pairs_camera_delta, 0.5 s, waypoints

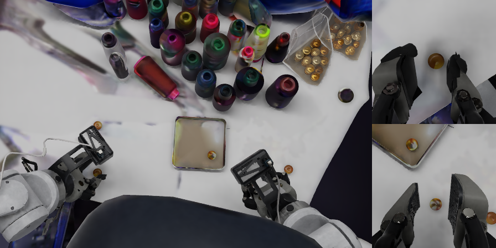R 130 98 934, -38 -46 80, 84 -53 10, 30. L -195 99 984, 37 -14 92, 62 77 -13, 28. Camera 1021, 0 -17 -98

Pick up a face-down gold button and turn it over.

R: position x=+0 y=-1 z=+0 rotation rx=+0.0 ry=-0.3 rz=+0.0 grip=-1 | L: position x=+1 y=+6 z=+21 rotation rx=-0.3 ry=+0.3 rz=+0.6 grip=-5
